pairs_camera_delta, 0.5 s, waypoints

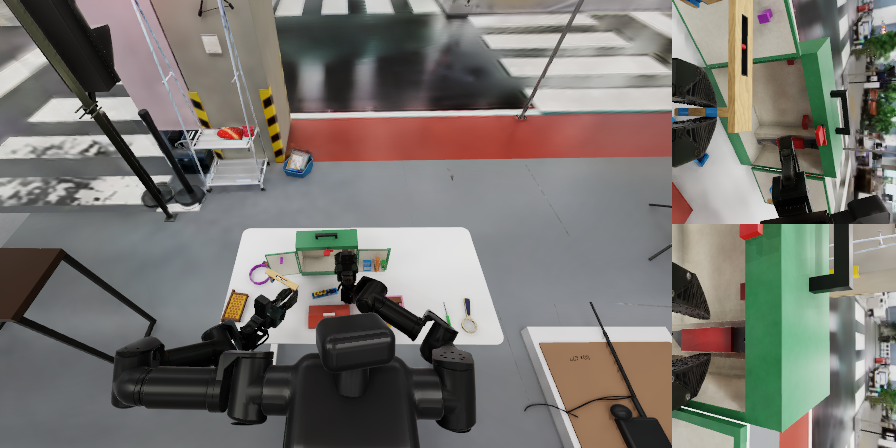R 40 132 1324, -2 -47 88, 100 -3 0, 33. L -166 267 1175, 49 -43 76, 86 39 -33, 8. Camera 1263, -2 -62 -79

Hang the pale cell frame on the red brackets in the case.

R: position x=+7 y=+41 z=-44 rotation rx=-0.3 ry=+0.5 rz=-1.3 grip=+1 | L: position x=+21 y=-10 z=+6 rotation rx=+0.2 ry=-2.1 rz=-2.8 grip=-8
